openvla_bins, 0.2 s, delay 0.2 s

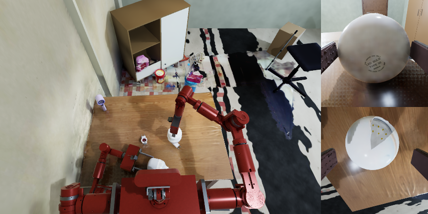R 95 135 1155, -1 54 84, 30 -80 52, 94. L -73 369 1201, 95 26 -15, -30 80 -51, 91. Camera 1263, -1 -54 -84

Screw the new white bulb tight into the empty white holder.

128 128 128 128 128 128 255 123 100 121 111 86 155 191
